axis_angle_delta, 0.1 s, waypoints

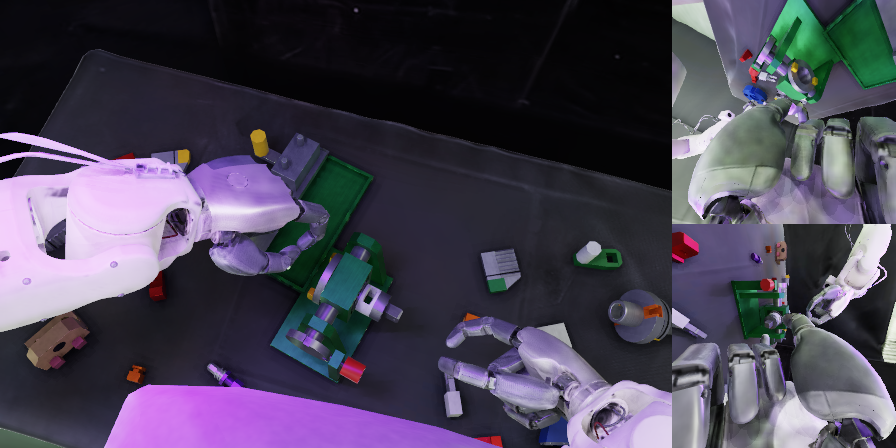R 330 -96 150, -10 92 -37, -63 22 74, 38, tips -46 -71 200, -44 -116 201, -21 -75 99, -2 -79 93, 15 -87 82. L 399 92 192, -4 -37 -93, 94 -32 9, 0, tips -37 93 188, -38 99 190, -20 75 102, 0 77 95, 19 83 84. Camera 187 3 796, 38 9 -92, 24 -97 0

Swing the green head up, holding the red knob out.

right position: -0.8 1.7 -1.2; rotation: 0.30 0.95 -0.03 1.5; gripper: 3.7
left position: -0.3 -1.7 -0.8; rotation: 0.62 -0.11 -0.77 3.8; thumb: 0.0 0.0 0.0; index: 0.0 0.0 0.0
